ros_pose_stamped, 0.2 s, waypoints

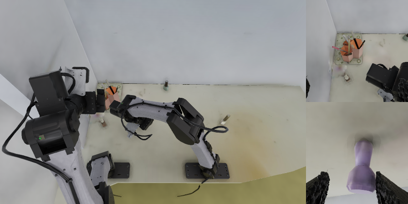R 237 54 61, 31 -36 -88, 71 71 -4, 52. L 169 244 394, 78 0 -63, -1 -100 -1, 94. Camera -141 44 856, 52 -2 -85, 0 -100 3
right_pose: {position: {x: 0.2366, y: 0.0537, z: 0.0615}, orientation: {x: 0.365, y: 0.898, z: -0.113, w: 0.219}}
right_gripper: {position: 0.0519}
left_pose: {position: {x: 0.1687, y: 0.2441, z: 0.3943}, orientation: {x: -0.903, y: 0.006, z: -0.430, w: 0.003}}
left_gripper: {position: 0.0940}

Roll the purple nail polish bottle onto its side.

right_pose: {position: {x: 0.2508, y: 0.0566, z: 0.0545}, orientation: {x: 0.370, y: 0.897, z: -0.094, w: 0.223}}
right_gripper: {position: 0.0526}
left_pose: {position: {x: 0.1686, y: 0.2440, z: 0.3941}, orientation: {x: -0.903, y: 0.006, z: -0.429, w: 0.003}}
